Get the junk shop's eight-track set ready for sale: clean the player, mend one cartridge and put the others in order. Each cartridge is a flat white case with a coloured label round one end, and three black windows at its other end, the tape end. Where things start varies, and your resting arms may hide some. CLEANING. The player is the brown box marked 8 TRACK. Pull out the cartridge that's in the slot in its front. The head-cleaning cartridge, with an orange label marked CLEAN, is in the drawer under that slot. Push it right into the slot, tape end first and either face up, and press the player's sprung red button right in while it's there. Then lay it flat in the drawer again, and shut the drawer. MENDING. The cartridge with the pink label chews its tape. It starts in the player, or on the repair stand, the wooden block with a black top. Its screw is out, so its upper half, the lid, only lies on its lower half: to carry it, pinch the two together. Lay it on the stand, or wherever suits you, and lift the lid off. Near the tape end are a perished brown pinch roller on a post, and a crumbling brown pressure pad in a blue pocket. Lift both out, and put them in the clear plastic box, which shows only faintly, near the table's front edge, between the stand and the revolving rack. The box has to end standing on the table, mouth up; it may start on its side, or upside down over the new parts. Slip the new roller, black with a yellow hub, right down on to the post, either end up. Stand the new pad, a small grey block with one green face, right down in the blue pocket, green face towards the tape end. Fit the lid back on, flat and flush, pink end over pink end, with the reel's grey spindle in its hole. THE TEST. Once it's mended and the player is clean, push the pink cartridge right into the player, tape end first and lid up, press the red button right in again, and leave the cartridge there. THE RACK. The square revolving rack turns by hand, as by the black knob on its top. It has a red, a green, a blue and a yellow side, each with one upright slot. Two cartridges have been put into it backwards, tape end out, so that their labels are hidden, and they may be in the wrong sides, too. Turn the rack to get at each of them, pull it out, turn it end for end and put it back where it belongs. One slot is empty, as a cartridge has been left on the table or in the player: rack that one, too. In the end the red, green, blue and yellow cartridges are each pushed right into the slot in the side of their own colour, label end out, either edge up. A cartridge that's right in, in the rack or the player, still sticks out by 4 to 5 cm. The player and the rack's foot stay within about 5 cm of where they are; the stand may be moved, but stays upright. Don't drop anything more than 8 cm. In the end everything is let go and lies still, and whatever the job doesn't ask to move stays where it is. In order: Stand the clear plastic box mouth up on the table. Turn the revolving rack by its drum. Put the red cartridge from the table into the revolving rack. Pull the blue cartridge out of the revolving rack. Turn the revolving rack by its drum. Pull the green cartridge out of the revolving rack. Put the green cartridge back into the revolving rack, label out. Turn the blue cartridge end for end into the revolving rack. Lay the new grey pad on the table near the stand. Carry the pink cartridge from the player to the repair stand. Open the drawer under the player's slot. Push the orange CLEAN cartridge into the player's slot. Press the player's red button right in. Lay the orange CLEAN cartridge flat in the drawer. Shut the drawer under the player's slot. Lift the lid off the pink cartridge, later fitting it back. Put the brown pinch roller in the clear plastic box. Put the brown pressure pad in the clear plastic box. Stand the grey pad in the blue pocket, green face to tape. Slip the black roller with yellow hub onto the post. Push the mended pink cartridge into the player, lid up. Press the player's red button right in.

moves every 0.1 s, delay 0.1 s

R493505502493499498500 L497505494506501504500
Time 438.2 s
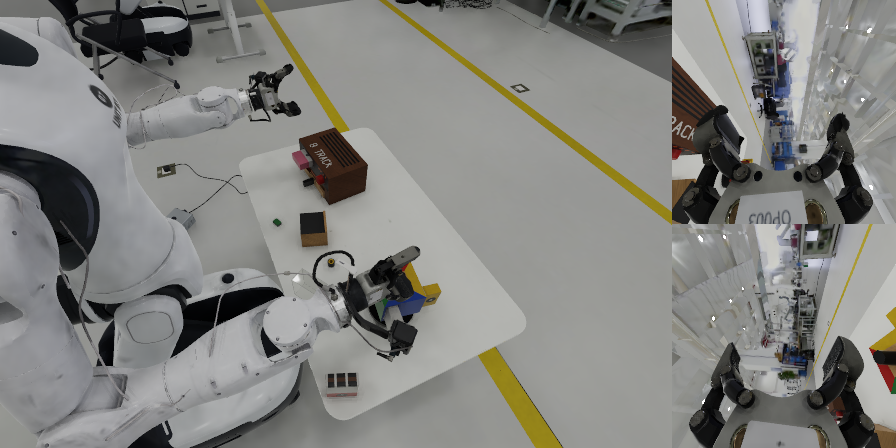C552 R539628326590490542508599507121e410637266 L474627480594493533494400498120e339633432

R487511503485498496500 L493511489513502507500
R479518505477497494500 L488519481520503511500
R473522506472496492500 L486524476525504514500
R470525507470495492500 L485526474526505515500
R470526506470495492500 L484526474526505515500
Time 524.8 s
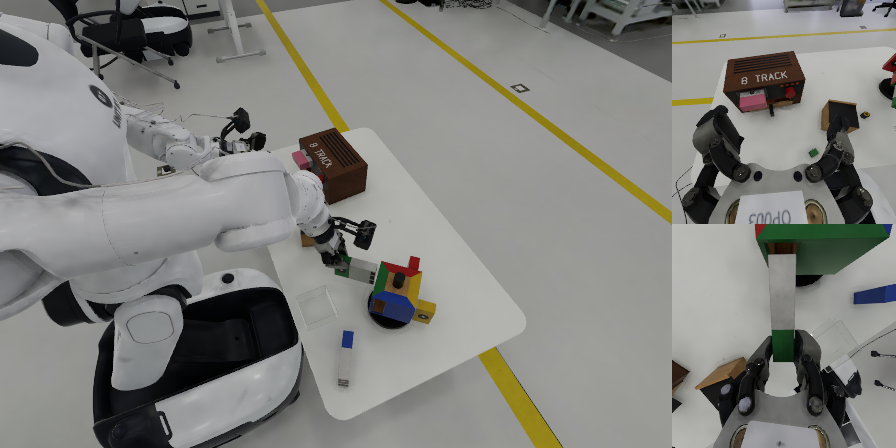C552 R506690363541590487470500405028e473576317 L452662445591530528530500404120e323615448

hold
hold
R502500499
R503500498
R505500498
R507500497
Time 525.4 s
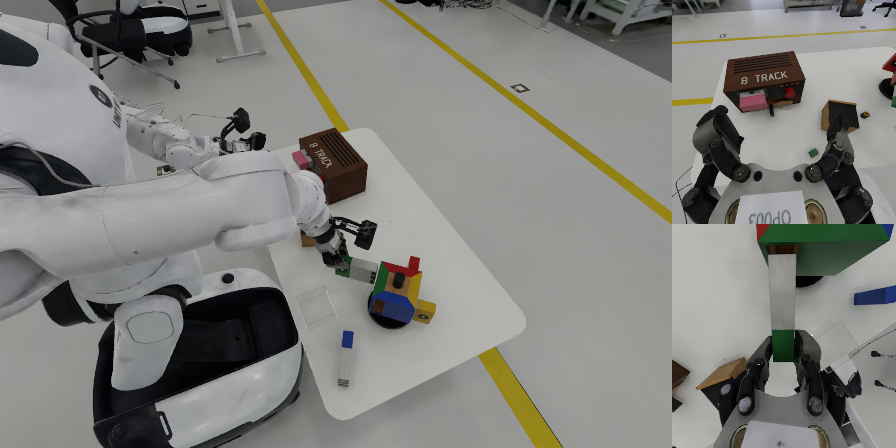C552 R507690364541590487470500405028e473576317 L452662445591530528530500404120e323615448

R507500496e499494505
R506500496e498493506
R508499498
R508499498
R506499498
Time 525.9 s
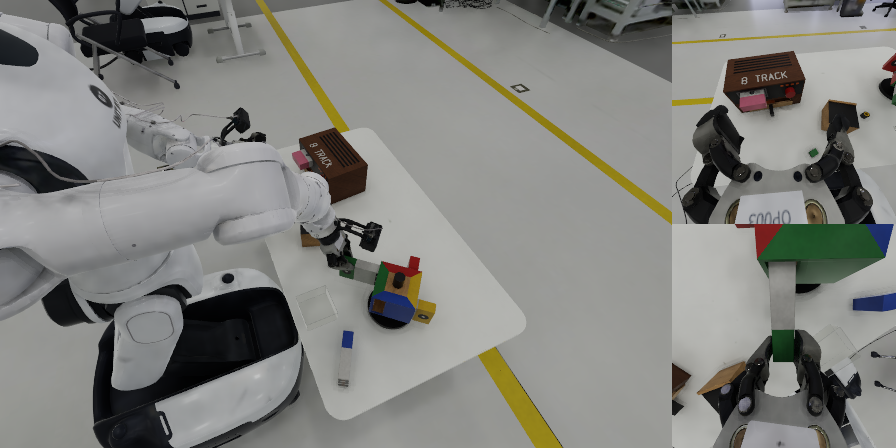C552 R509690362541590487470500405028e472574319 L452662445591530528530500404120e323615448

R506500498
R508500497e498495505
R507500497e498495506
R507498498
R507500498
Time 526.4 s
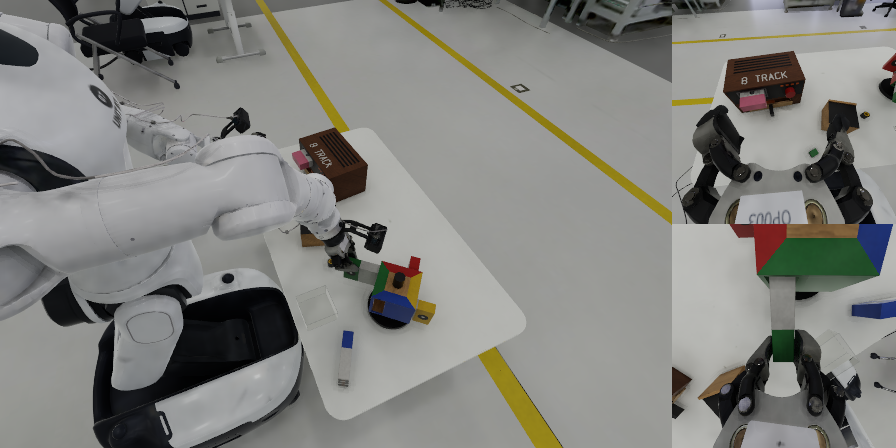C552 R512690361541590487470500405028e472573320 L452662445591530528530500404120e323615448

R507500498
R507500497
R507500497
R508500497e498497504
R507500497e498497505
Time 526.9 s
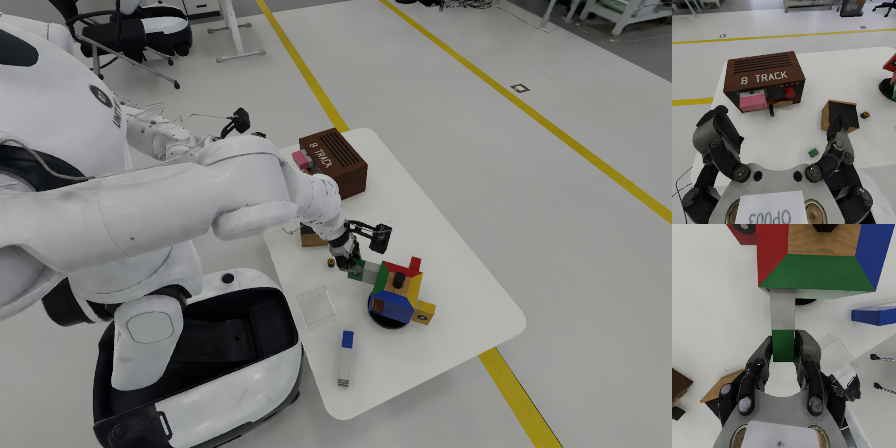C552 R515690361541590487470500405028e472573320 L452662445591530528530500404120e323615448

R507499497
R508500497
R508500497
R507500497
R507500497
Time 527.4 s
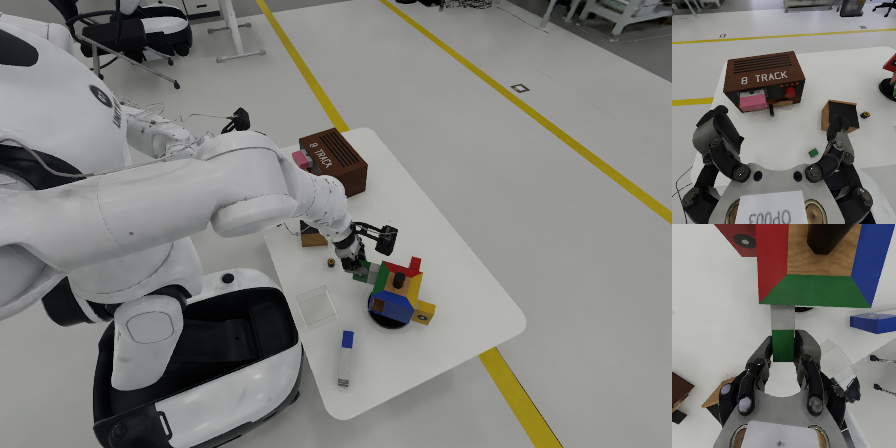C552 R518690360541590487470500405028e471573321 L452662445591530528530500404120e323615448

R509500497
R510500496e498498504
R500500500
R500500500
hold
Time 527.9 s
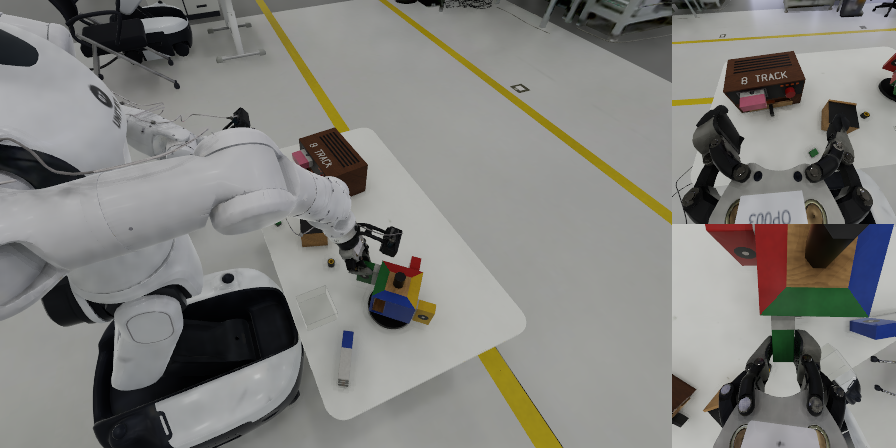C552 R521690359541590487470500405028e471573322 L452662445591530528530500404120e323615448

R502500499
hold
hold
R501500500501501501490
R501500500501503501490
R504500499
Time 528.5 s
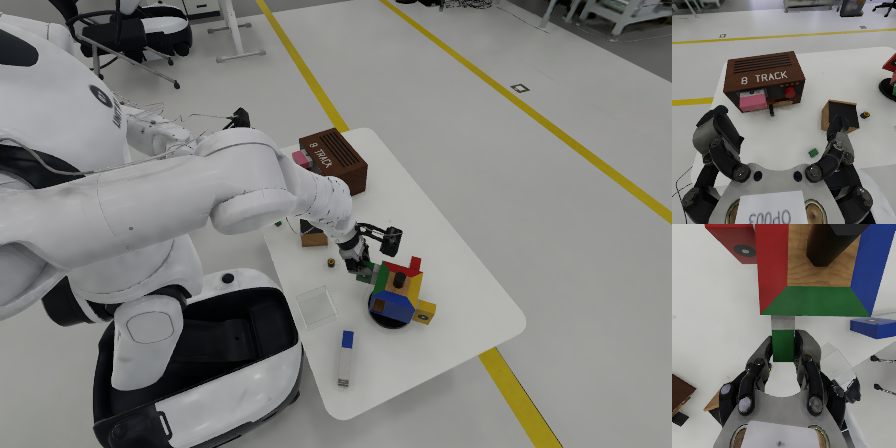C552 R521691359541590487469500405028e471573322 L452662445591530528530500404120e323615448

R506500498
R505501498
R505500498
R505500498
R505500498e498499505
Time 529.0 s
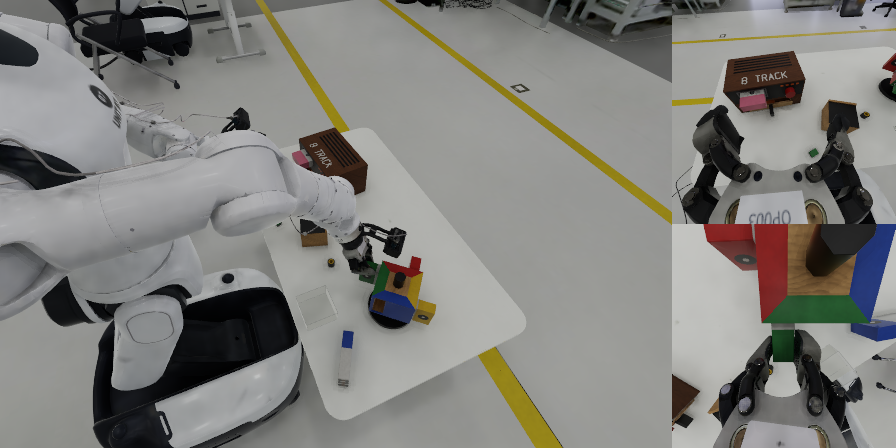C552 R523691359540591486468500405028e471574322 L452662445591530528530500404120e323615448

R505500498e498499506
R503500499
R502500499
hold
hold
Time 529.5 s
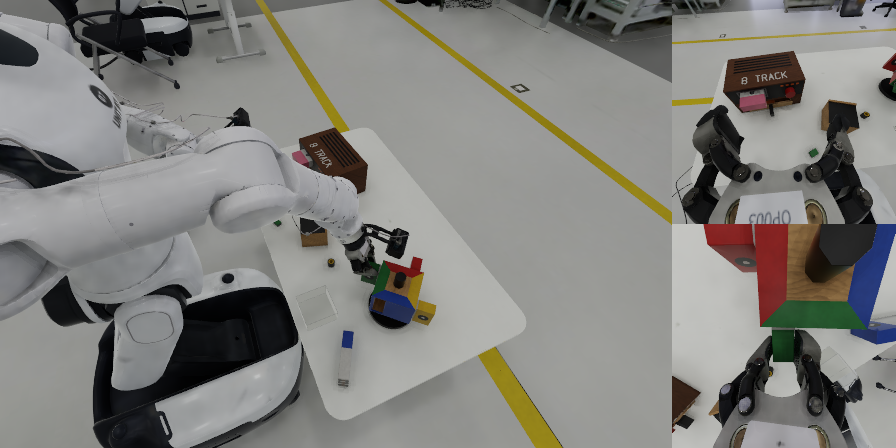C552 R524691358540591486467500405028e470573323 L452662445591530528530500404120e323615448

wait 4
R501500499499501500520
R501500499499501500520
R500500499500500500515
hold
hold
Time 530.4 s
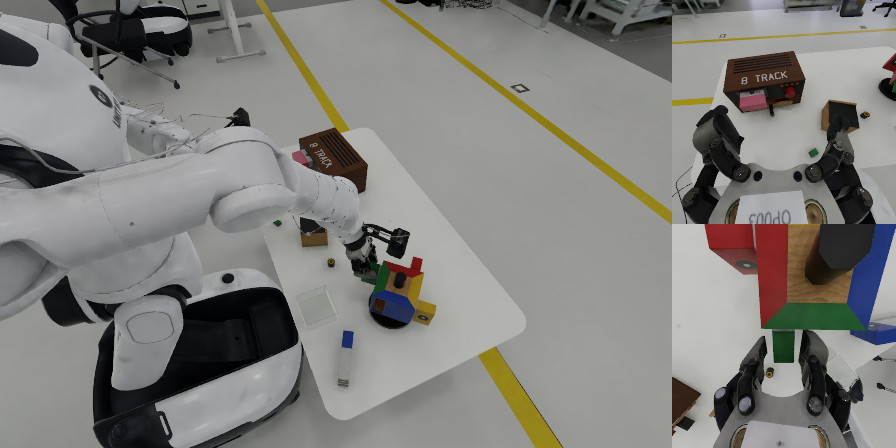C552 R525691358540590486467500406047e470573324 L452662445591530528530500404120e323615448

hold
hold
R494489502
R489478504
R487471494502509501500
R487471481503518503500
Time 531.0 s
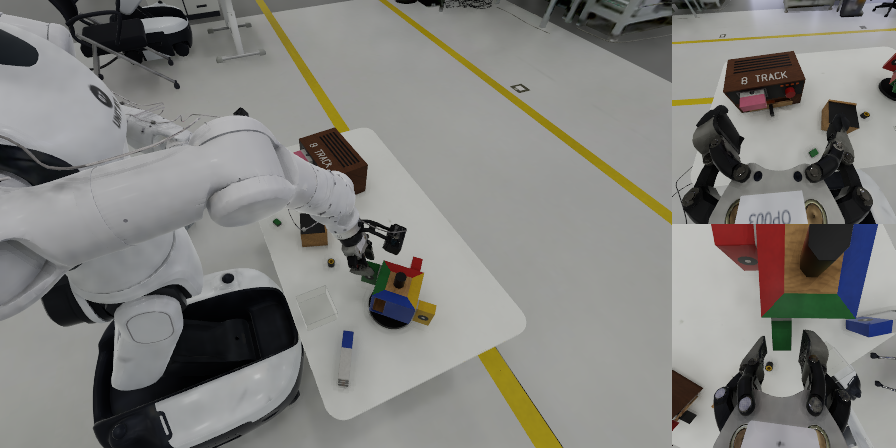C552 R521685358540591485464500407047e471568322 L452662445591530528530500404120e323615448

R488476466503525504500
R489480458503528504500
R488487453503530503500
R488491453502531502500
R487500453500530502500
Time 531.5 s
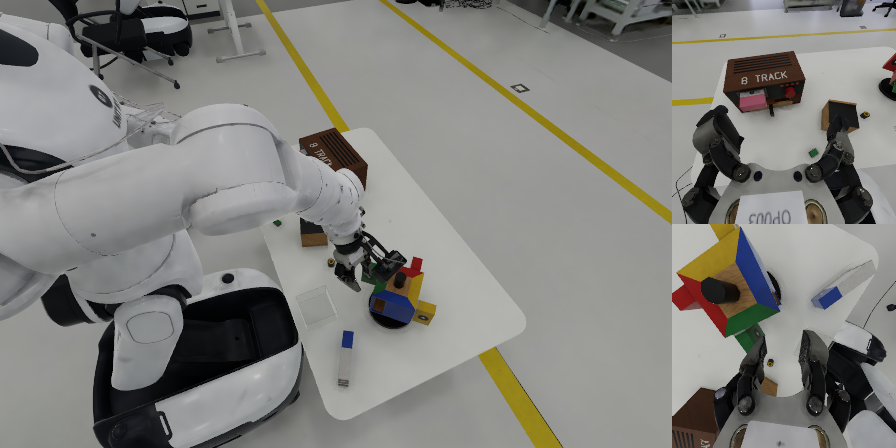C552 R514676339524594474425501434047e474559309 L452662445591530528530500404120e323615448

R488506455499530502500
R488517460498530501500e507524469
R489526463497530500500e508543462
R487538472497531501500
R488544478496530501500
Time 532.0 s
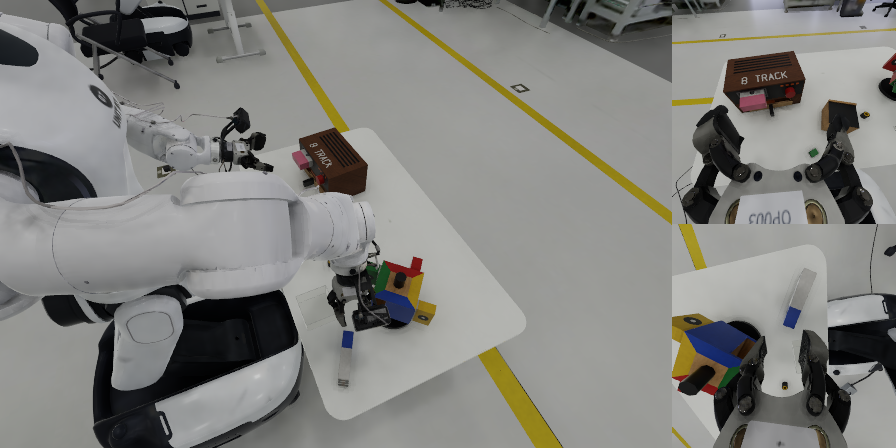C552 R510682319507592462402500482047e476567296 L452662445591530528530500404120e323615448

R489541488497523501500
R491535493497517502500
R495519498498508501500
R495508502
R498502502
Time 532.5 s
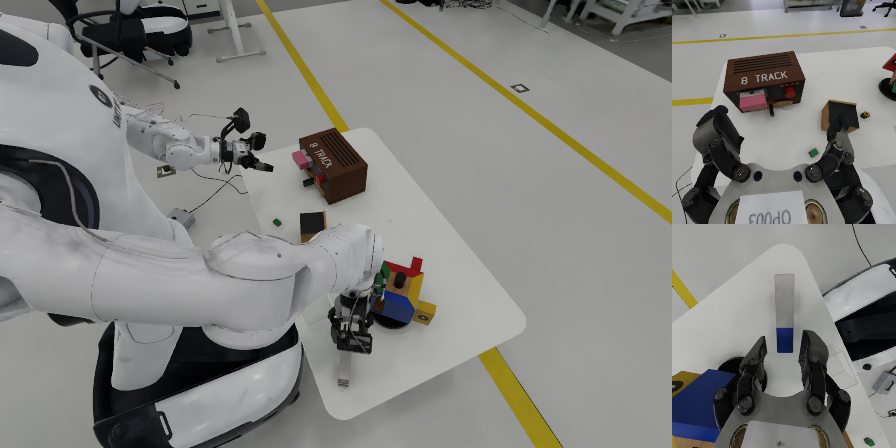C552 R507696314494590457401499513047e475587293 L452662445591530528530500404120e323615448

R499501502
hold
hold
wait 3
R500507501
R500512501
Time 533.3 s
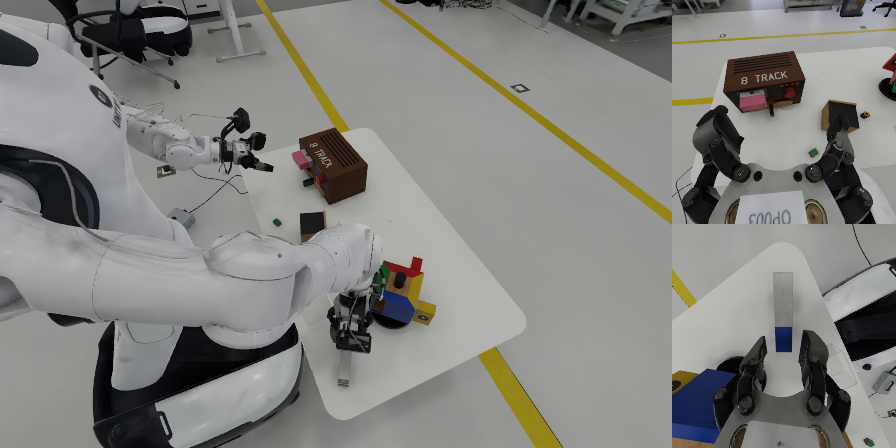C552 R507697314494590457401500513047e475588293 L452662445591530528530500404120e323615448

R499513501
R499509501e495517496
R499507500e494519493
R496509498
R498509497
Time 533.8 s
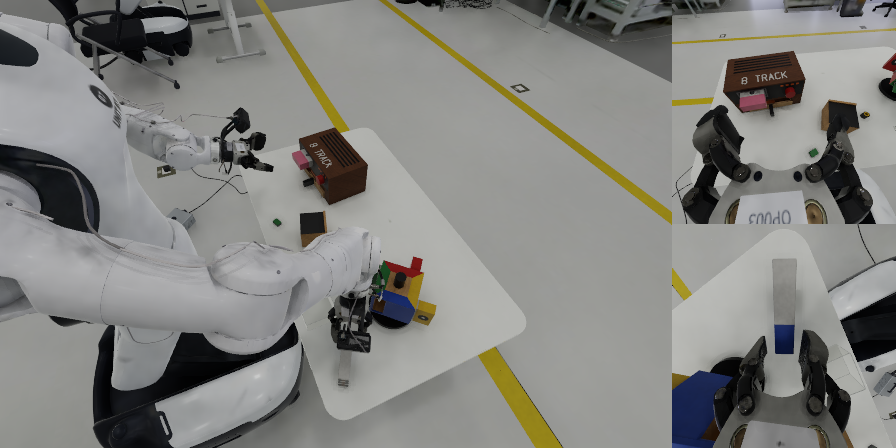C552 R507702315495590457401500512047e473594294 L452662445591530528530500404120e323615448

R500508498
R500508500e495514499
R499506500e495513496
R496504499500502501465
R499501497500501500465
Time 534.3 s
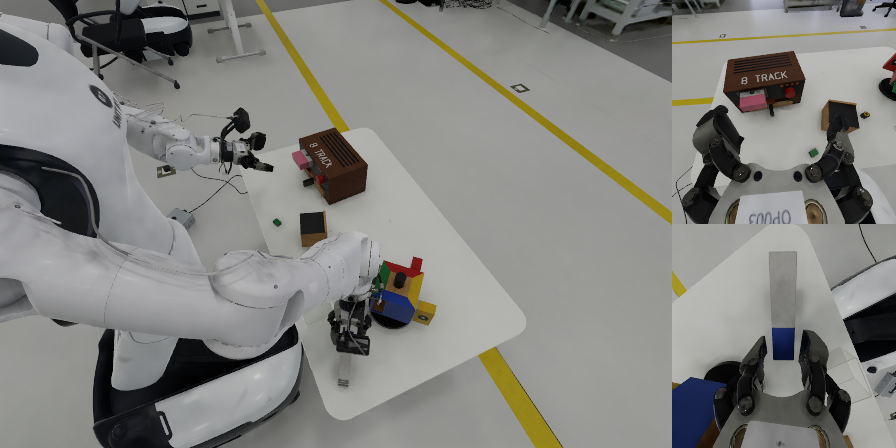C552 R507705315494590457401500512041e471599294 L452662445591530528530500404120e323615448

R501500498500501500477
R500500498500500500485
R500500498500500500485
R500500499500500500485
hold
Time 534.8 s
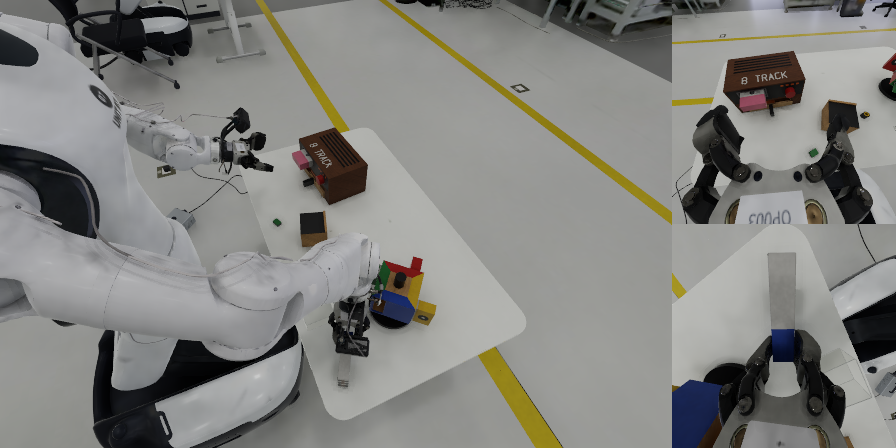C552 R507705315494590457401500513028e471599293 L452662445591530528530500404120e323615448

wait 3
R501491499502495502490
R502482499503491504490
R506478498507482505490
R506479497509475507490
R506480494509473507490
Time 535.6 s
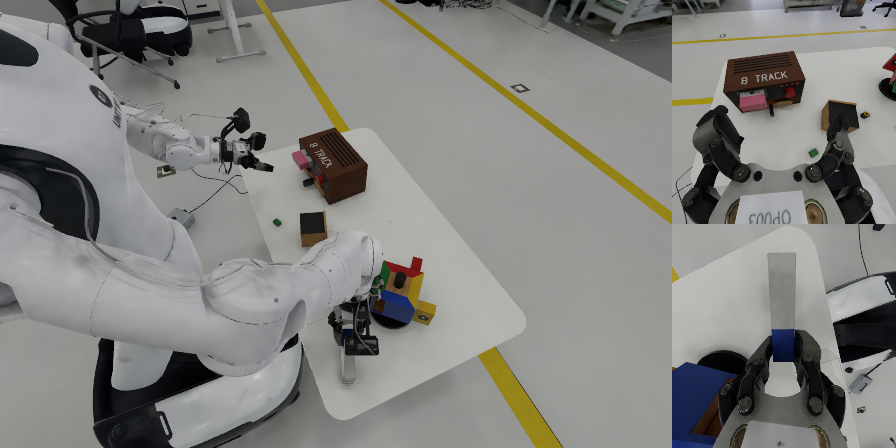C552 R507699314495593464401490487028e472593285 L452662445591530528530500404120e323615448

R507480495510472506490
R506480494510471506490
R506481493509471505490
R507483493509472503490
R506484494509472503490
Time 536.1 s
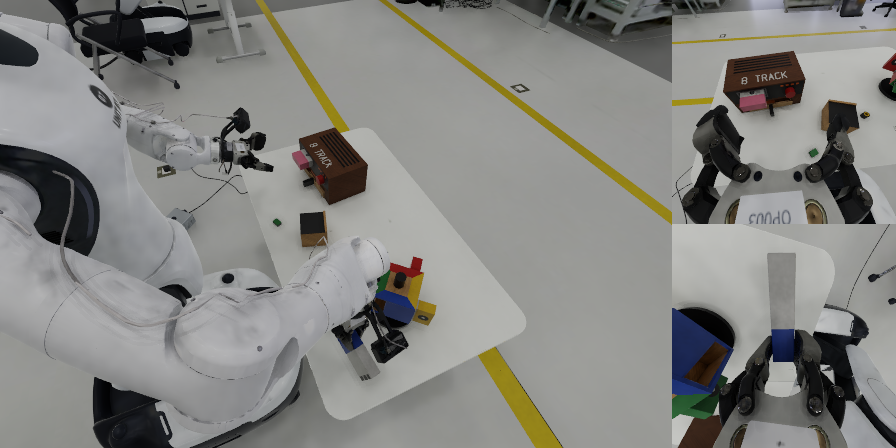C552 R509691312500598479421487440028e472584272 L452662445591530528530500404120e323615448

R507483492508470502490e500464490
R509482493508468500490
R507485493508468499490
R506488493507469499490e497472493
R506490493506470498490e498475496
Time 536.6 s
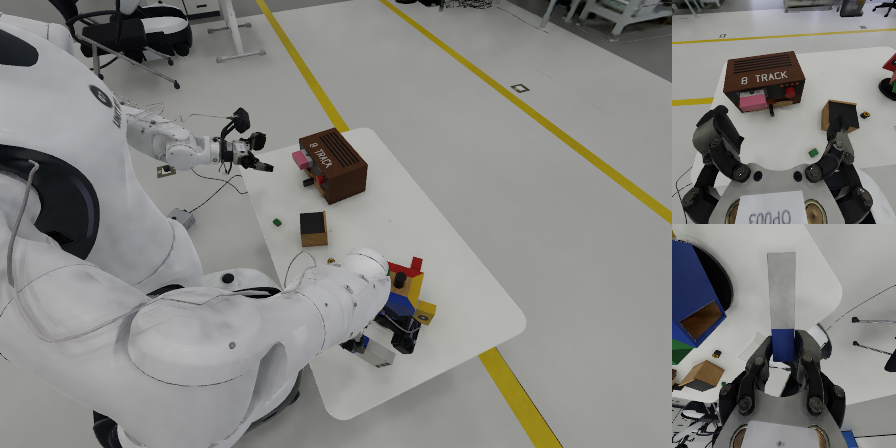C552 R511686310504600497466498406028e471571266 L452662445591530528530500404120e323615448

R508491494506469496490
R506494496507470496490
R505497495506471495490
R505499497506470493490
R504501498506470493490
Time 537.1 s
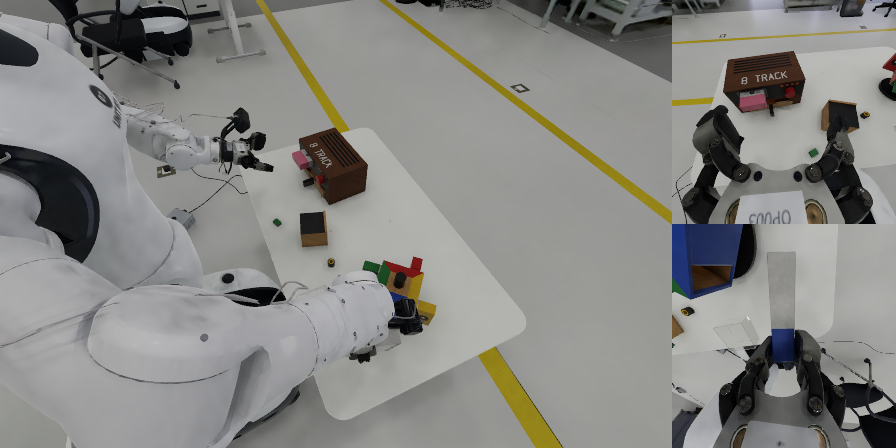C552 R514683308509599513523511403028e469564263 L452662445591530528530500404120e323615448

R504503498505471492490
R506505499505472491490
R506507501505472490490
R505508502505472489490
R504510504504473488490
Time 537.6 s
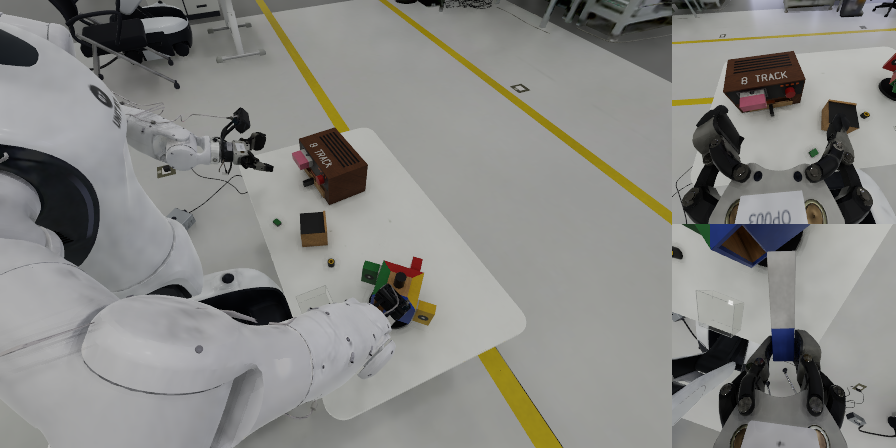C552 R516686308513595529572512432028e468564261 L452662445591530528530500404120e323615448

R504511505504474488490
R502510506503479491490
R501508505502485493490
R501504504501492496490
R500501502
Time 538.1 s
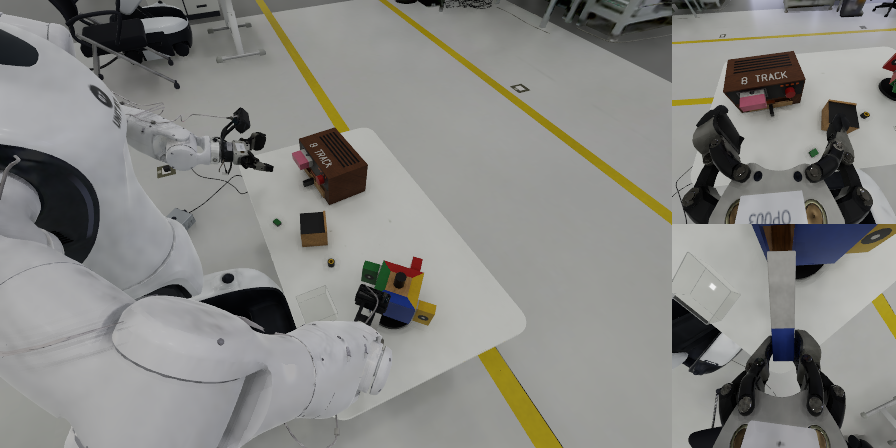C552 R517690310516590540593500463028e469567262 L452662445591530528530500404120e323615448

R501499503
R501499503
R501499503
R501499503
R501499503
R501499502
hold
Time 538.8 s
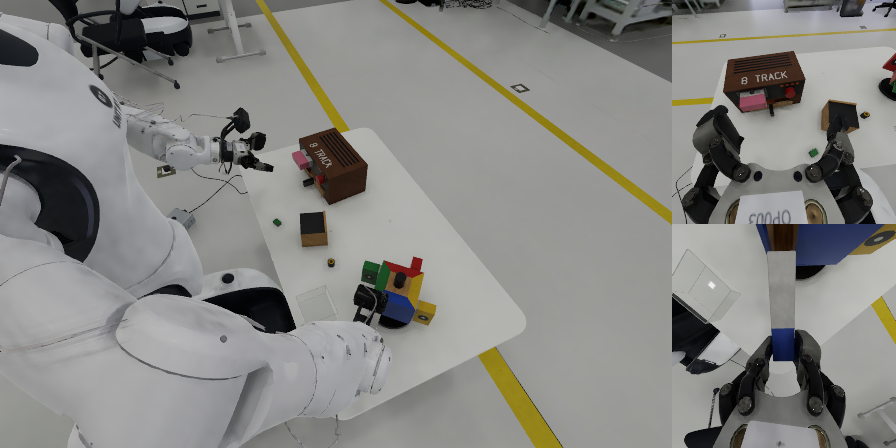C552 R517690310515590540593500464028e470567263 L452662445591530528530500404120e323615448

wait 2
R502500502
R503501504
R502501505
R501501506
R500501503
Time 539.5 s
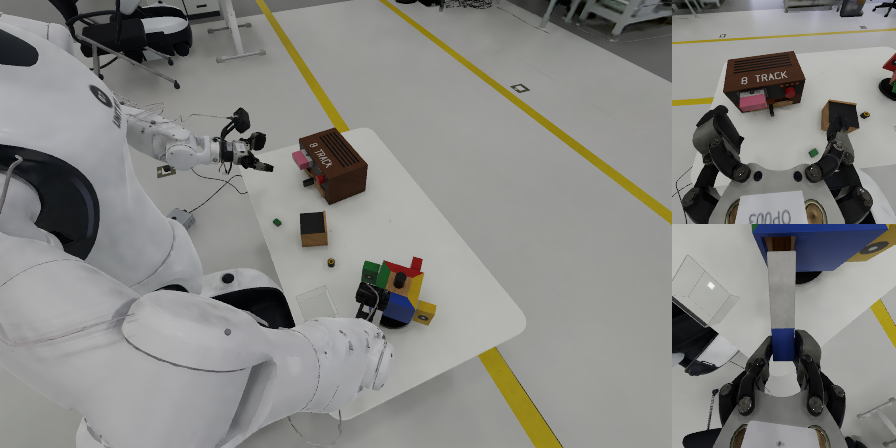C552 R519690312516590540593500464028e470568264 L452662445591530528530500404120e323615448

hold
hold
hold
R500501501
R500501503
R501501505
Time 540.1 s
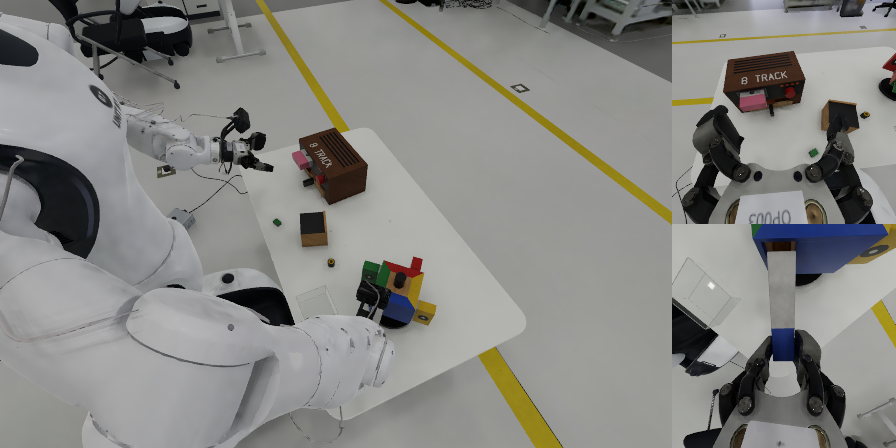C552 R519690313516590540593500464028e471568265 L452662445591530528530500404120e323615448

R501501506
R502500506
R502500505
R502500506
R502500507
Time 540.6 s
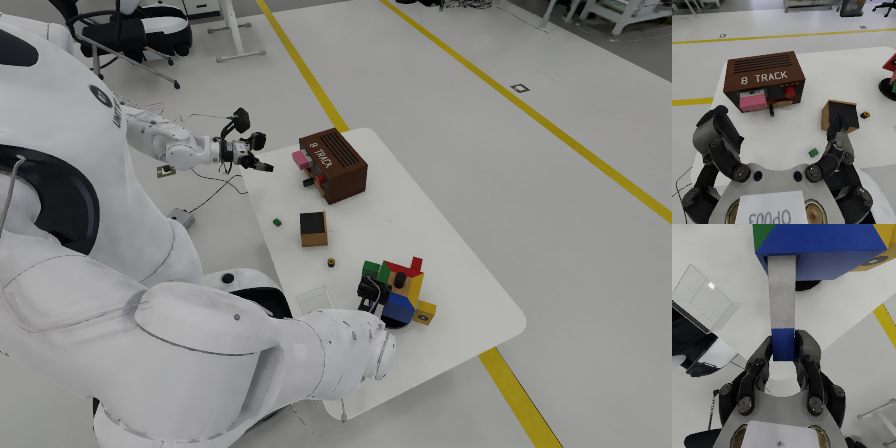C552 R520691316516590540593500464028e471568267 L452662445591530528530500404120e323615448

R502500506
R502500506
R503500506
R502500506
R502500506
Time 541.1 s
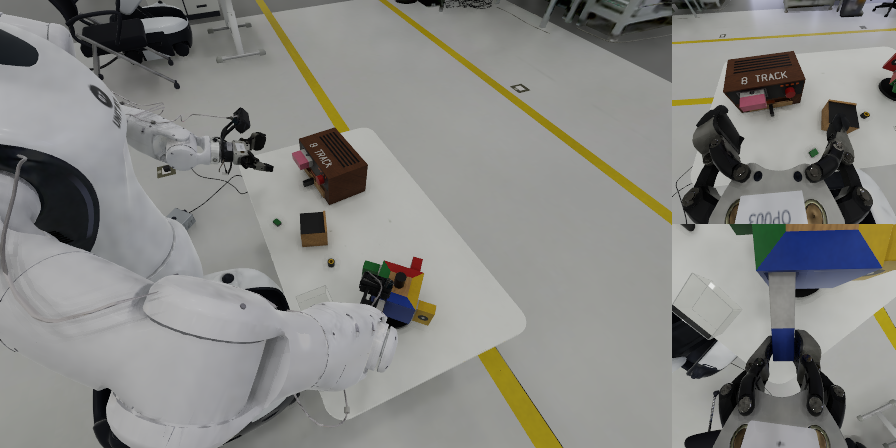C552 R521691318516590540593500464028e472569269 L452662445591530528530500404120e323615448

R503500507
R502501506
R502501506
R502500506
R502500507
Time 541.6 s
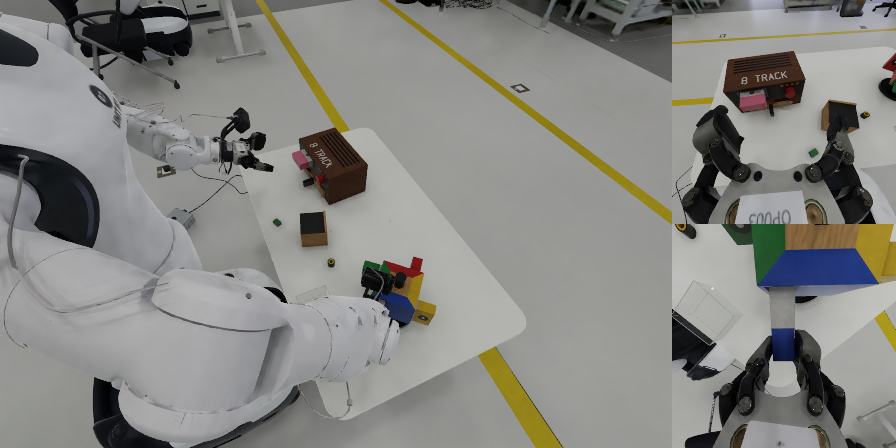C552 R522691321516590540593500464028e473570271 L452662445591530528530500404120e323615448

R502500507
R502500506
R502500507
R502500507
R502501507
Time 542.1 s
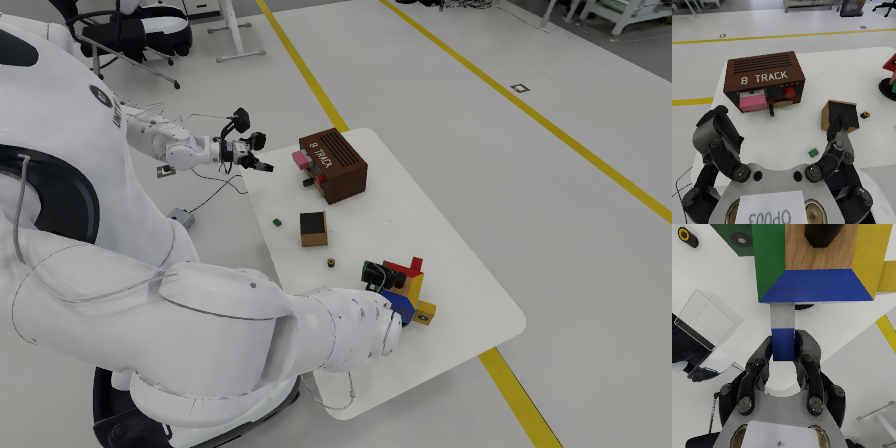C552 R523691325516590540593500464028e474570273 L452662445591530528530500404120e323615448

R502501506
R502500507
R502500507
R502500507
R501500505
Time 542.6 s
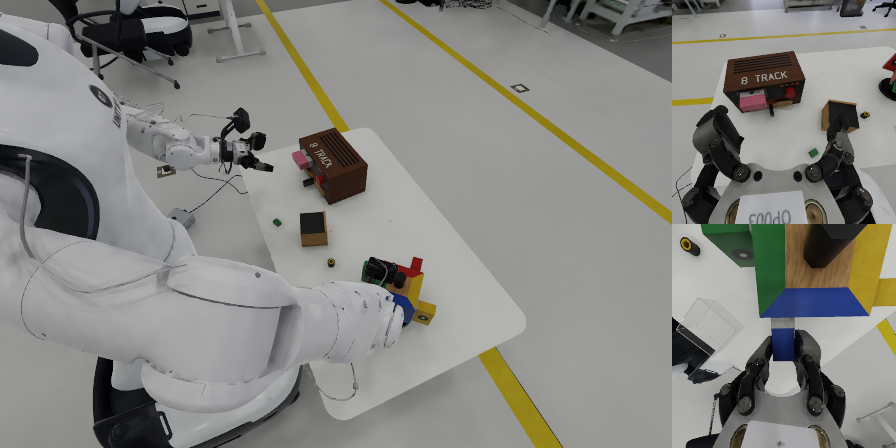C552 R524691328516590540593500464028e474571275 L452662445591530528530500404120e323615448

R501500505
R501501504
R501501504
R500500502
R500500502
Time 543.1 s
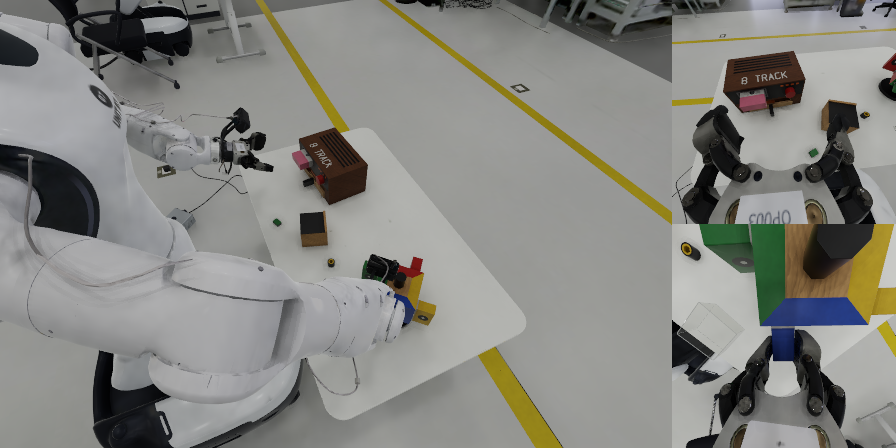C552 R525691329516590540593500464028e475571277 L452662445591530528530500404120e323615448

R500499502
R500499502
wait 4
R500500501500499500520 L500507497496501505493
R500500501500499500520 L499513493491501510493
R500500500500500500515 L501517489486500515484
R500501497 L502521485483499519487
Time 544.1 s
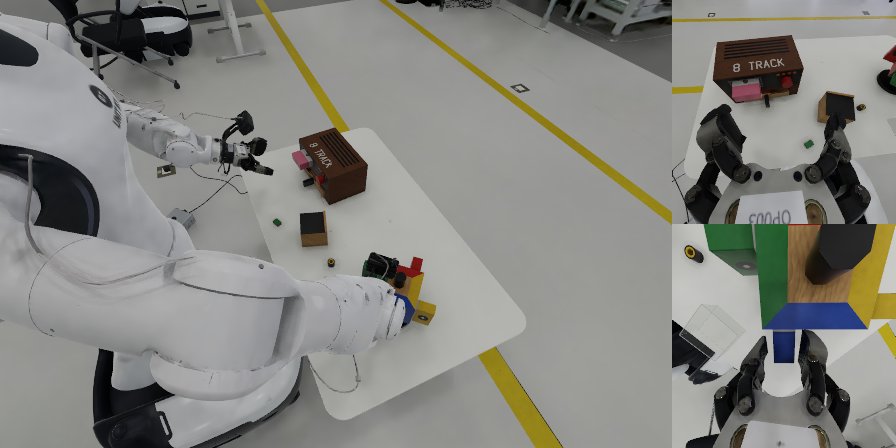C552 R525691331515590540594500465046e475571277 L451667442587543524529494405112e325616449

R500501497 L503522484482498521480
R500501498 L503523481482498521486
R498490493 L504523481483497521480
R496479489 L504524482484496522486
R492467493499498500500 L505523482485495523480
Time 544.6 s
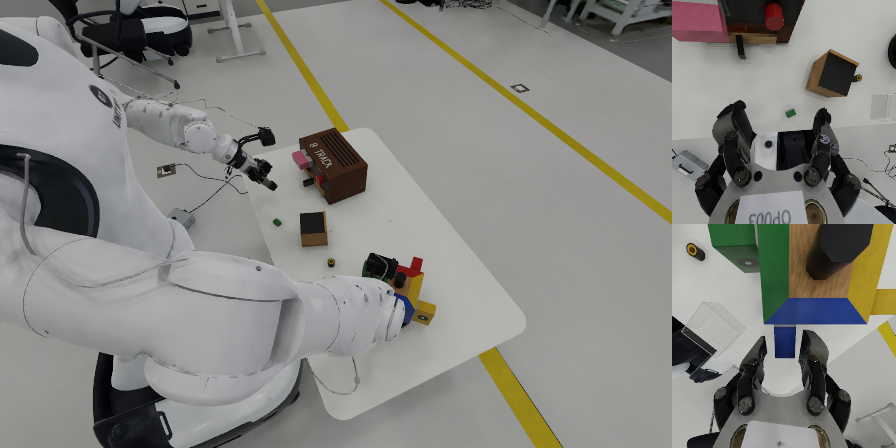C552 R524688329515590540594500465047e474569276 L450682433560580507540477411081e337621451

R486461499497496500500 L504524483485495524486
R473468513496495500493 L505524483486494524480
R463479524496495500493 L504524486488493524487e551510490
R454489529497495502493 L504523487489494525484e554505490
R453492530497495502500 L503524488489493526489
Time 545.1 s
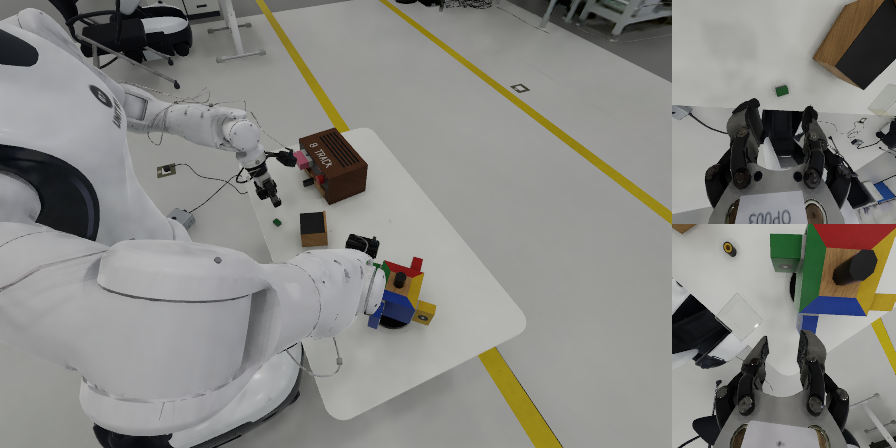C552 R511676333512593535596499470040e472557271 L449695424518598487560479423051e361626448

R454494529497494502500 L504522493491493526493
R455494529497494502500 L503521495493494526500
R464495522497496501500 L503516498495495520500
R472495517498496501500 L503511499497496515500e541484491
R486497509 L501506500499498508500e523487498
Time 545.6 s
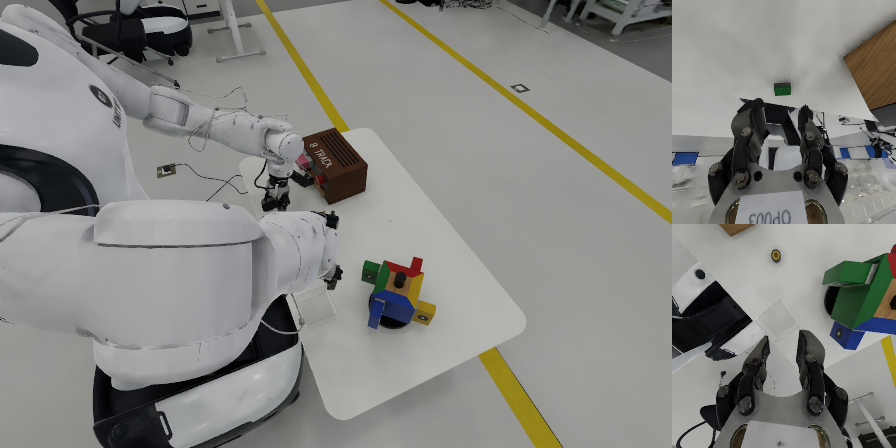C552 R491673345508595531597500477038e472553277 L449706420478594472573497432043e387624442

R495499504 L502501505
L501500501
hold
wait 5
L500506500
L499512499
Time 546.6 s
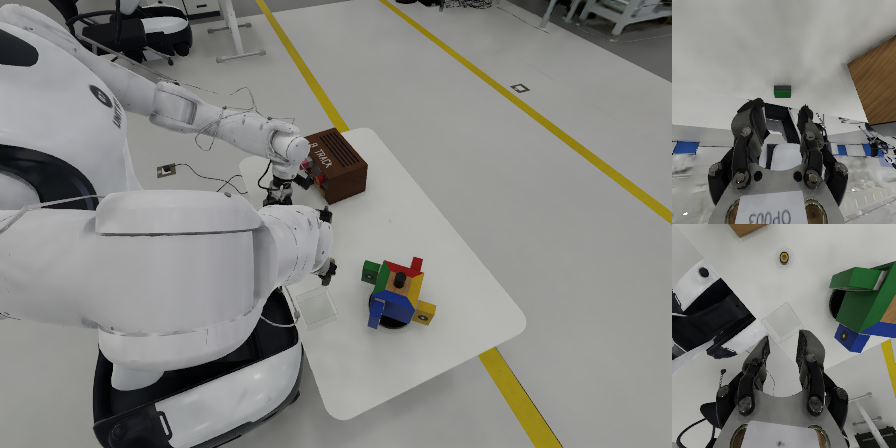C552 R489672347507595530598500479038e472552278 L450707420475593473574500433043e392621441

L498512498
L497509498
L498507499e504496502
L499508499e505495503
L498508505
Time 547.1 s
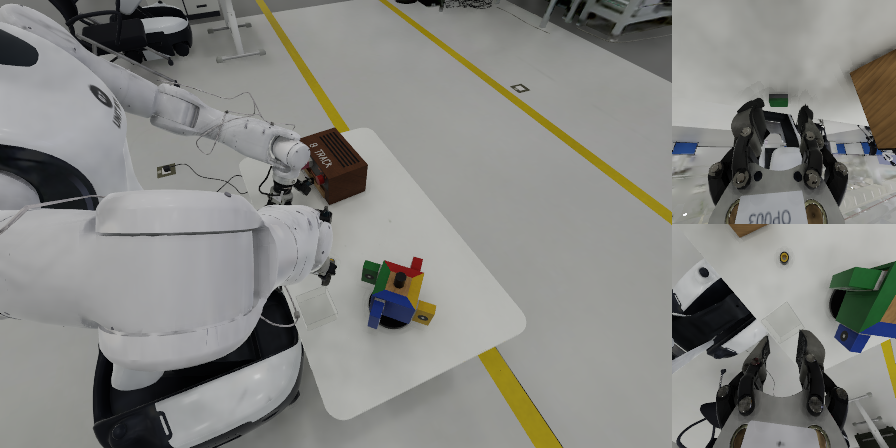C552 R489672347507595530598500479038e472552278 L450712419475593471574499433043e394621440

L499508503
L500507499
L500504499
L500502500499501500495
L500501500499501500495
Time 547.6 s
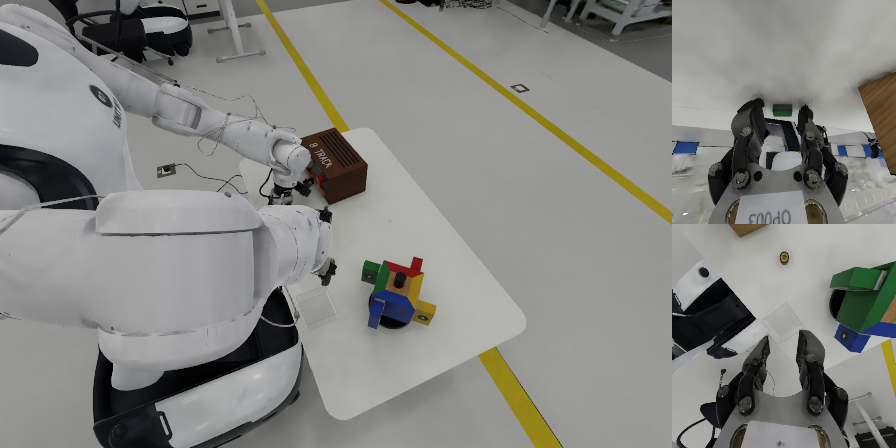C552 R489672347507595530598500479038e472552278 L449715420474593473574500432042e395621438

L500500500500500500490
L500499500500500500490
L500499500500500500490
L499500501500500500490
L499500501500500500490
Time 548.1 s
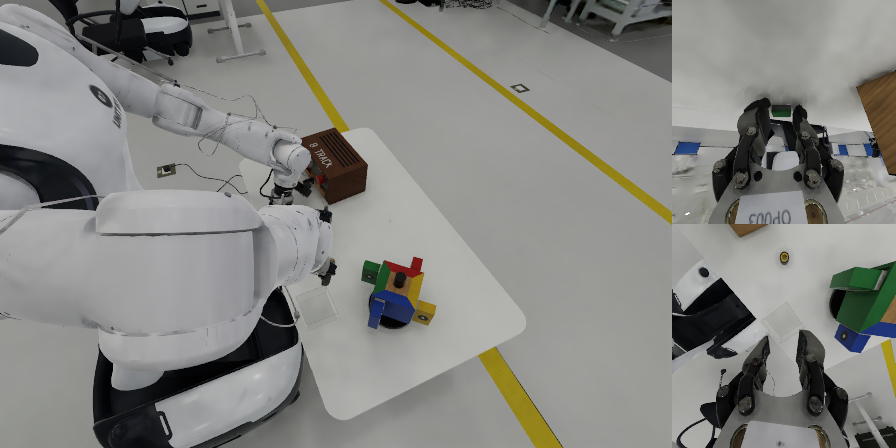C552 R489672347507595530598500479038e472552278 L450715420474593472573500432027e396621438

L499500500500500500490
L499500500500500500495
L499501500500500500495
L499501500500500500495
L500500500500500500505
